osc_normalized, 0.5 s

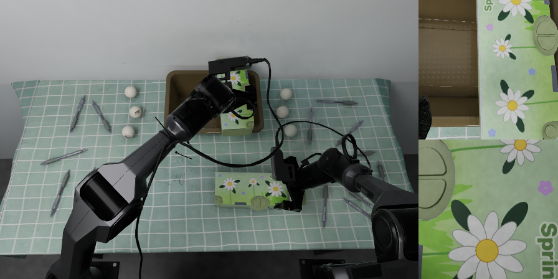R 230 -196 49, -2 39 -92, 100 -5 -4, 91. L 418 -45 225, 53 -13 -84, 2 -99 17, 100. Camera 4 12 871, 42 -2 -91, -2 -100 1

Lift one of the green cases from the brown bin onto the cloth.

[0.001, -0.001, -0.017, -0.005, 0.002, -0.008, -0.41, 0.000, -0.084, -0.082, 0.012, 0.014, 0.009, -1.00]
